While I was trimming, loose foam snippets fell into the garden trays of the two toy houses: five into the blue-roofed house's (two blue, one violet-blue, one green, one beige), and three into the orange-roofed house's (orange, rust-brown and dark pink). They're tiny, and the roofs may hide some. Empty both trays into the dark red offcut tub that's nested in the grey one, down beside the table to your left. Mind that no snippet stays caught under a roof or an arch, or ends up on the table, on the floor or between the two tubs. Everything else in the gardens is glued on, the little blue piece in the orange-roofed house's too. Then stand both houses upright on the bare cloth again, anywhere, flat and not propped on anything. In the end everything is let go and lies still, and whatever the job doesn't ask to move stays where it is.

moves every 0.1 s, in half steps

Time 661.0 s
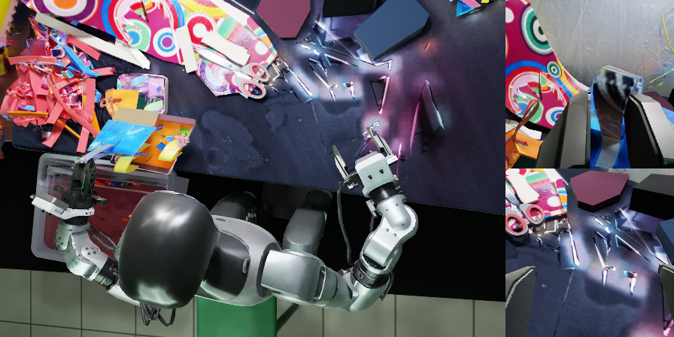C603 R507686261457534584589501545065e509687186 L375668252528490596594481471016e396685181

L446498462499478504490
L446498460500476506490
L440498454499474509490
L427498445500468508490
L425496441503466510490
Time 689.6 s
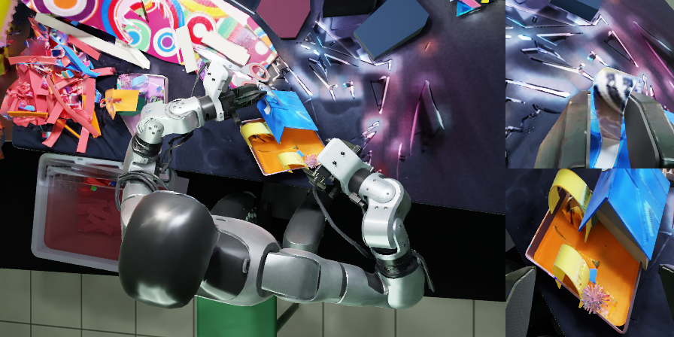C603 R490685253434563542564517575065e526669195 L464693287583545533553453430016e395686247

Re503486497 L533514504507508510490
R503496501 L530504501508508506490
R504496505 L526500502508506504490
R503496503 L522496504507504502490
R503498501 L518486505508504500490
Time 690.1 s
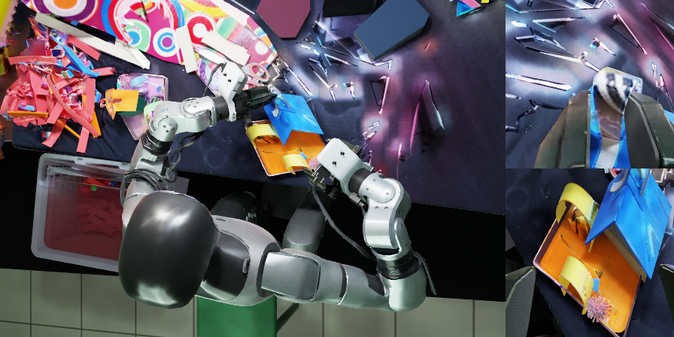C603 R490685253434563542564517575065e526667195 L468698287582549530553455429016e398687248

L513486507508502500490
L508490506508502500490
L508494506508502500490
L506498505508502500490
L504502505507502502490
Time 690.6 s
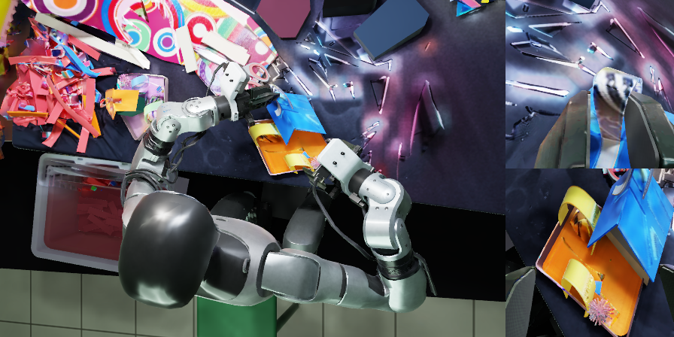C603 R490685253435562543564517575065e526667195 L469699287583547530552455428016e399687248

L503500503505502503490
L503500501506502505490
Re503490497 L503500501504502505490
Re503490497 L503498501504502505490
L502500499504502505490
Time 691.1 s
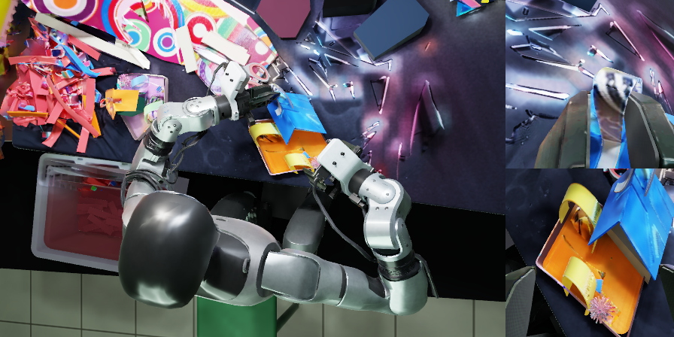C603 R490685253435563542564517575065e526666194 L470699287583546531552454428016e399687248

L502498499506502505490
L500498500506502505490
hold
hold
hold
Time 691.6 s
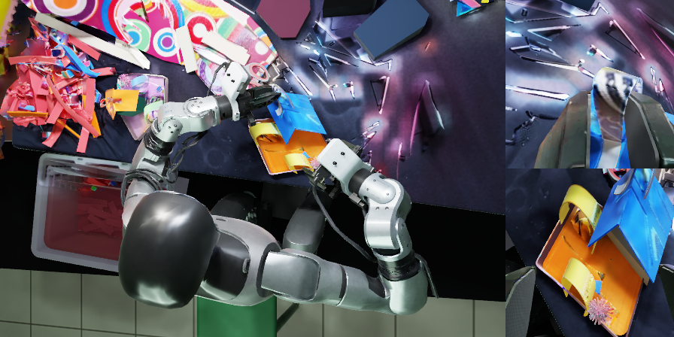C603 R490685253435563543564517575065e526666194 L470699287583547530551456426016e399687249

hold
L496472501
L494444500
L467418494503500495490
L445398484505504484490
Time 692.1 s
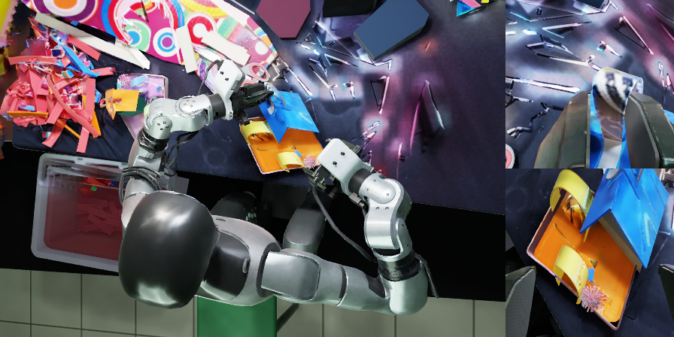C603 R490685253435562542564517575065e526666194 L465693287579551533555461426016e397685250

L431414481510506478490
L430436478511508476490
L431452481513510475490e450506453
L453456491514506479490e469504468
L452460494515506481490
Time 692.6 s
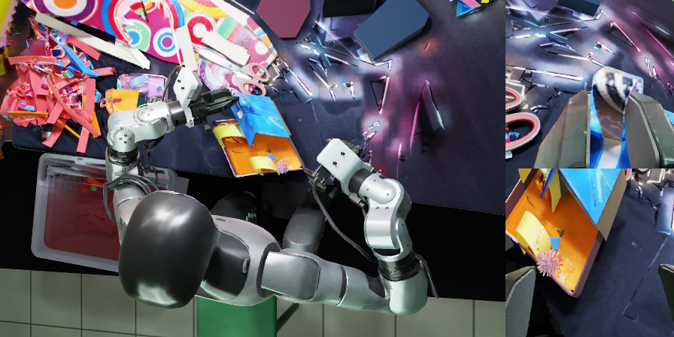C603 R490685253435563542564517575065e526666194 L450686284585542532549460422016e385683242

L441464491517506480490
L424466492519506480490
L449462497517504482490
L449462497518506484490
L441464491517508482490
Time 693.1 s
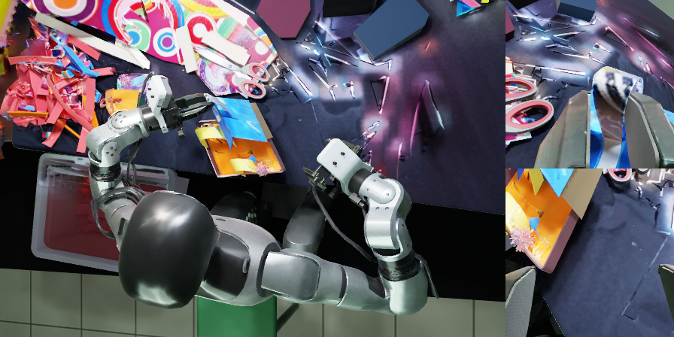C603 R490685253435563542564517575065e526666194 L436684281589534531543461419016e378682233

L421470489517508482490
L444468494516506485490
L445470490514506491490
L437476480510510497490
L421480474506510500490
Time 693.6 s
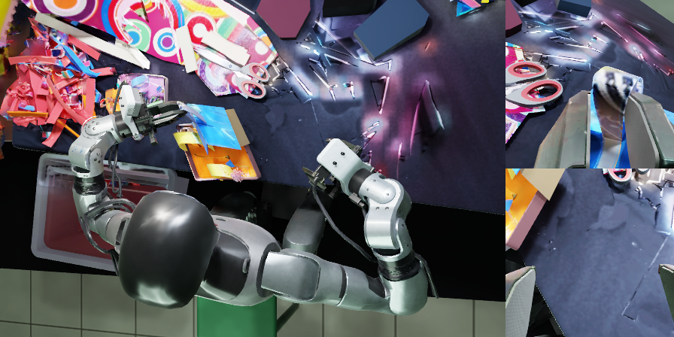C603 R490685253435563542564517575065e526666194 L422683277591530528539462416016e372678223

L444478482510508497490
L449480476507508508490
L443486465502512520490
L445488465501510523490
L449488465501510525490
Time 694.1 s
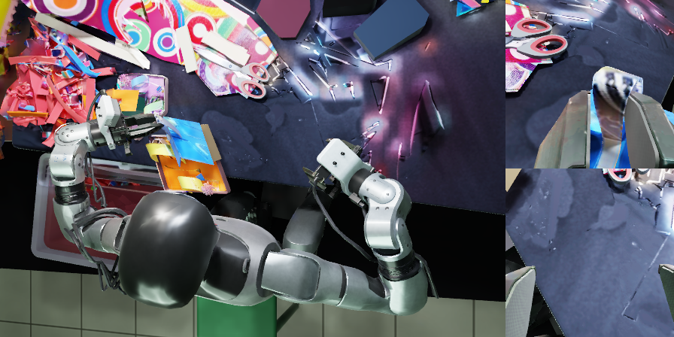C603 R490685253435563542564517575065e526666194 L409684271588542523539464415016e368670217

L451490463499512530490
L451494457498512540490
L455494457498512540490
L460494458498512542490
L463496461497514543490e495448478
